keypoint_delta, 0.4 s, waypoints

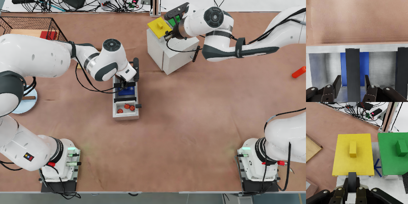R 79 764 646, -36 80 48, 82 3 57, 17. L -162 951 463, 1 100 0, 5 0 -100, 47. Camera 1044, 0 94 34, 100 0 0

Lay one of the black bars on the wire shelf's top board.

R500500500514500510486500491 L496509498502500496498499505
